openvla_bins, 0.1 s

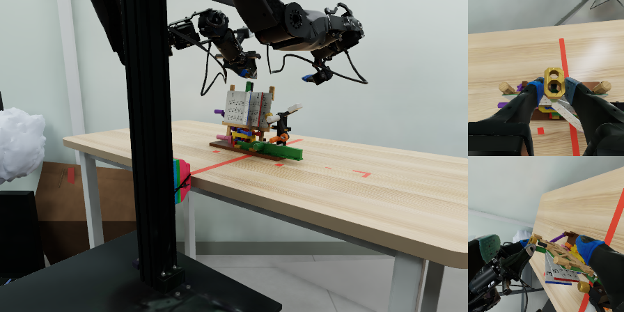R 174 -264 918, -39 6 92, 49 86 15, 93. L 49 -237 973, 52 49 70, 71 20 -67, 24. Camera 230, 0 -97 -25

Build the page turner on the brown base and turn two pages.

128 128 128 128 128 128 254 128 128 128 128 128 128 0
